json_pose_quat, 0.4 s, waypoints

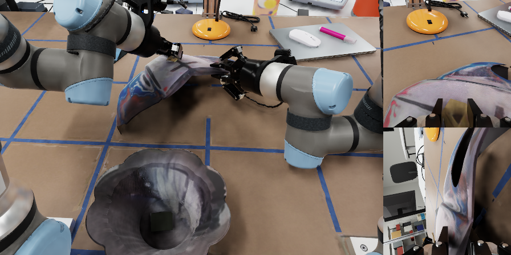R 507 -15 87, 67 66 -34, -33 -15 -93, 22. L 543 97 109, 64 -42 -64, -45 -88 13, 30. Camera -68 11 481, 68 5 -73, 6 -100 -1
{"right": {"position": [0.507, -0.015, 0.087], "rotation": [0.540, -0.734, 0.365, -0.190], "gripper": 0.022}, "left": {"position": [0.543, 0.097, 0.109], "rotation": [0.156, 0.888, -0.184, 0.392], "gripper": 0.030}}

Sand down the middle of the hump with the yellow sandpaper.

{"right": {"gripper": 0.000}, "left": {"position": [0.559, 0.111, 0.103], "rotation": [0.169, 0.891, -0.178, 0.382], "gripper": 0.000}}
